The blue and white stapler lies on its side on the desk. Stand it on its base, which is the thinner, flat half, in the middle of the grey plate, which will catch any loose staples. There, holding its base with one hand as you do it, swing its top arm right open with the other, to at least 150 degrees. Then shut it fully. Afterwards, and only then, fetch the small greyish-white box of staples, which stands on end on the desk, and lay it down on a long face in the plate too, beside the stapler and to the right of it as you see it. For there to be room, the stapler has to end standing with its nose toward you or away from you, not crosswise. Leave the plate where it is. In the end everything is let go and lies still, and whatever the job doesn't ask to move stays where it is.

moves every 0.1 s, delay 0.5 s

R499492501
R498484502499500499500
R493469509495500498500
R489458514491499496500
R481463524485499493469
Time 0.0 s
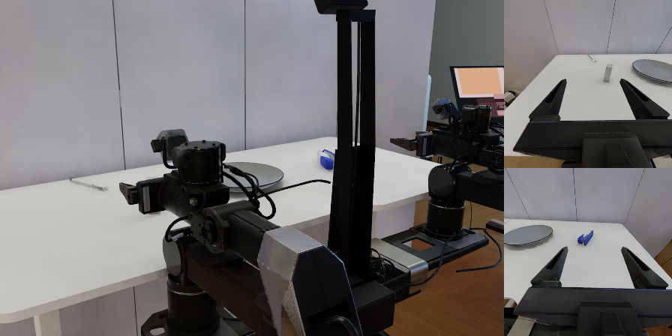C516 R594562547443501582582498557098 L454562456442502581581502558098

R475471530481499492469
R472490535474501489481
R469500535471500487500
R469513534469501484500
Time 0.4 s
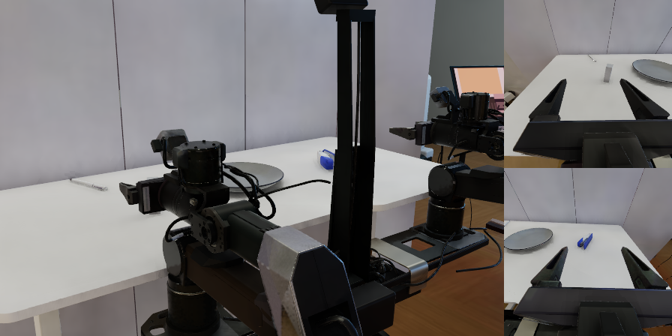C516 R593554549444505582582498557098 L454562456442502581581502558098

R469520533468503483500
R469525529467504482500
R470525527468505482500
R470522526472505483500
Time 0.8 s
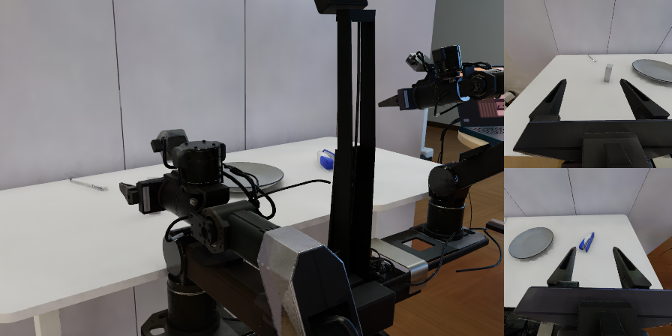C516 R584544561446533577583504556067 L454562456442502581581502558098

R470519526476506485500
R469519526480507486500
R468521526482507487500
R469531525485507489500
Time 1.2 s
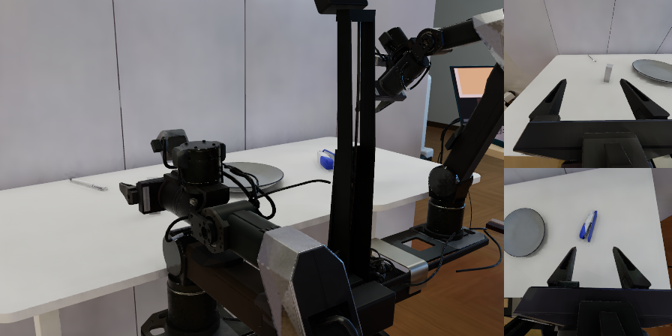C516 R574552572462574555587509548067 L454562456442502581581502558098

R471540524488507490500
R482536514492504493500
R490528506496501497500
R497512501
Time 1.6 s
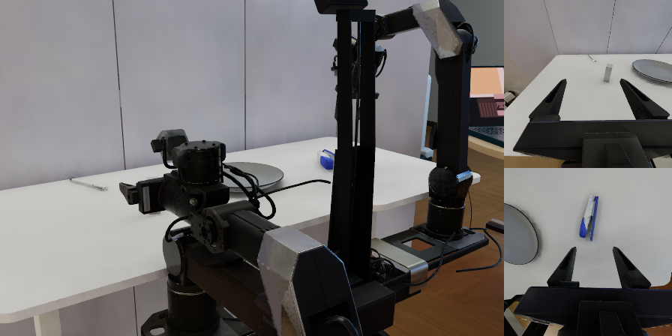C516 R563558582483594531593505536067 L454562456442502581581502558098

R498505499
R498502499
R499502499
R499502499
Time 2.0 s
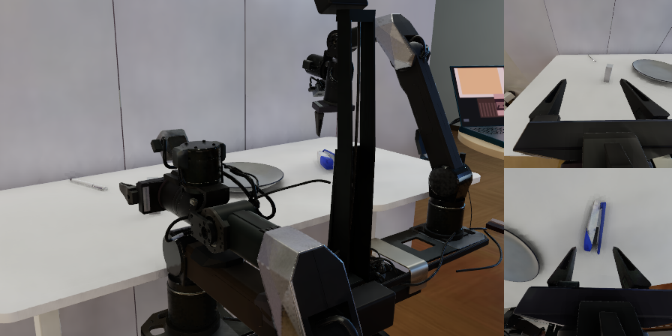C516 R555571590495598518596500528067 L454562456442502581581502558098

R498502499
R499501499
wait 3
R499509501
R499516503
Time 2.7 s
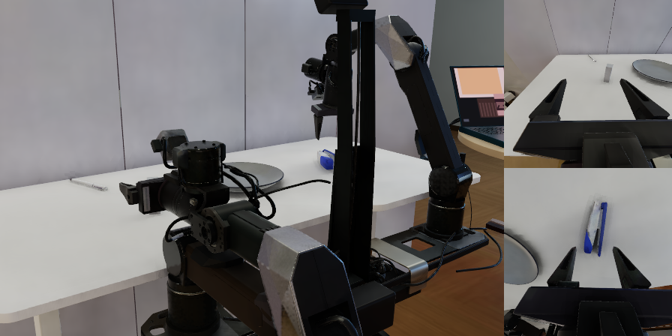C516 R555573590495598517596500528067 L454562456442502581581502558098

R500530504 L499492502
R500541506 L499483503499500499500
R501539504 L496467514497503497500
R502531503 L493457524496505494500
R501518503 L494465545492512489460
R502509502 L496477559490516485460
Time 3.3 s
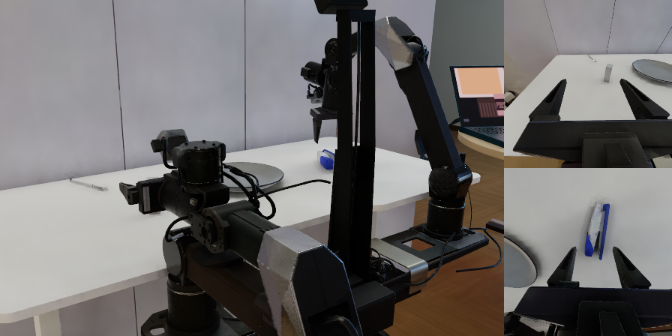C516 R554577591494598518596500528067 L454561456442502581581502558098

R501504501500500499460 L506498570488519482472
R501502501500500499460 L522512578487525481491
R501501501500500500460 L533525574486523482500
R501501500500500500462 L537529568487520483500
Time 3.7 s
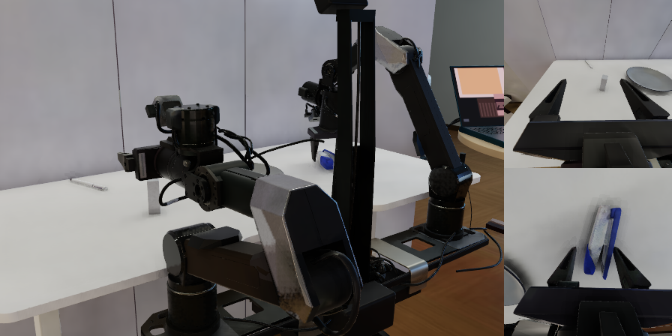C516 R553590593495598518596500528067 L454547462447505585585500553091

R500501500500500500466 L548530564489519483500
R500501500499500500466 L550529560490516484500
R500498500499500500466 L553527558492514485500
R499496500 L554525558494511486500
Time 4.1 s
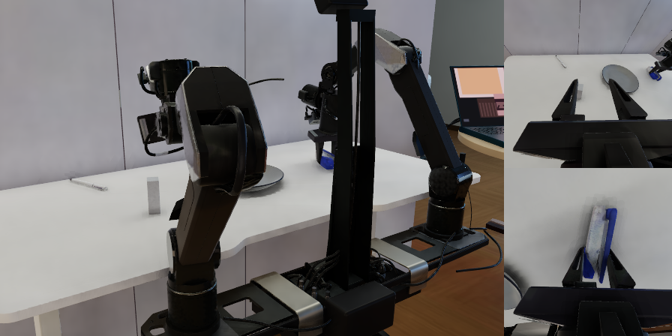C516 R553591593496598518596499528037 L459544487475523594594483529057

R493487498500501503490 L556525557495508486500
R487478496501502507490 L556525557496507486500
R466470491503504518490 L556525556498505487500
R448465486504506528490 L555526556499503487500
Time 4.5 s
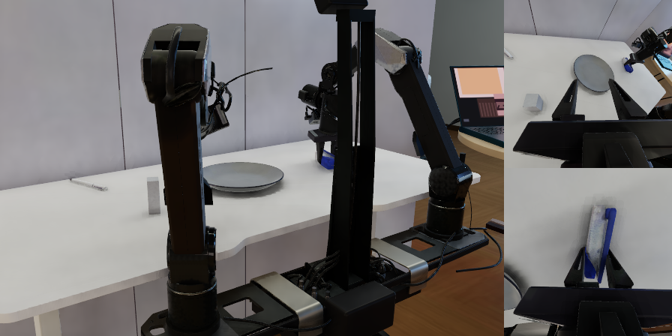C516 R553591593496598518596499528035 L477551511504535594592462510056

R438463479503504534490 L550528554499503489500
R437465473501503536490 L543528553499502490500
R445463472499502534490 L527523540498501494500
R453460471499500532490 L515519528
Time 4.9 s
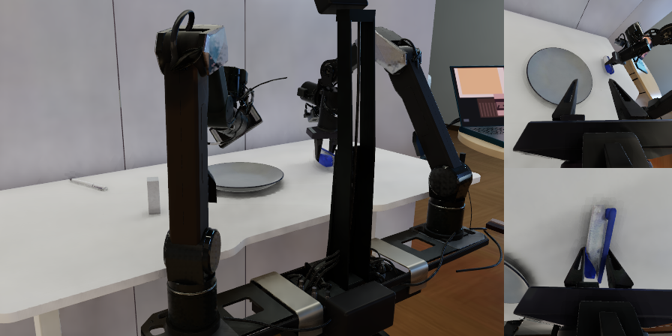C516 R550588592490598516597506524035 L498556532521533592582443502056

R469466480500500523490 L505510514
R481473486501499515490 L502504506
R492484494501499507490 L501502501
R498490498501499504490
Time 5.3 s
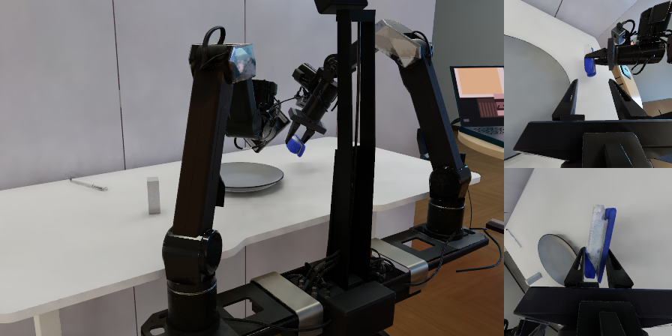C516 R528577586453586520588544517035 L514561550528528592572431499056

R499492500
R499492501
R499492501
R499492501
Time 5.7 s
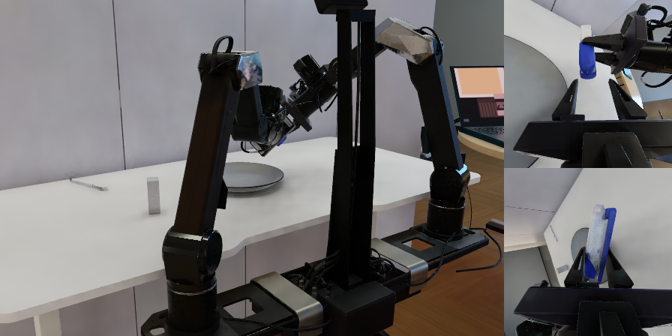C516 R514566577428567518570570515035 L518565557529528591571430499056

R499493501
R499496501
R499498501
hold
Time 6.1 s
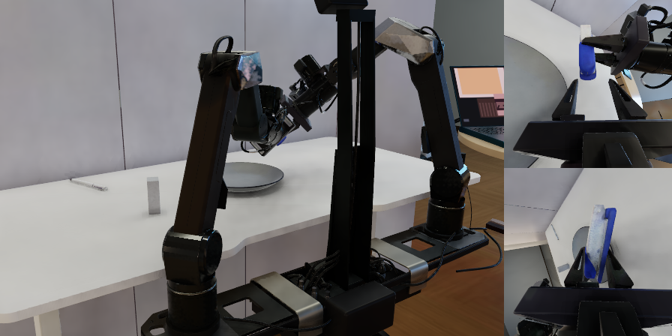C516 R514566576427567517569571515035 L518565558529528591571430499056

hold
hold
L501501504
L501502507
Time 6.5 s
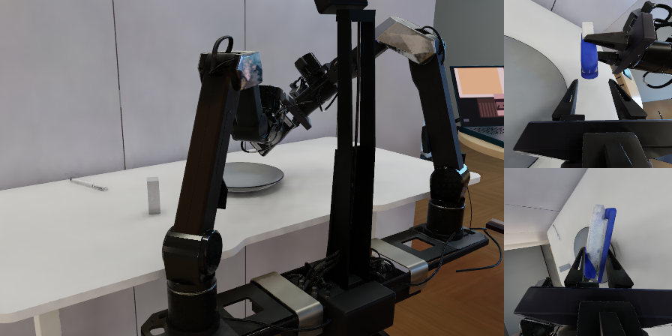C516 R514565576426565518568572516035 L518565558529529591571430499056

L502504514
L503505519
L501505519
L499504516
L498503510
L498501506
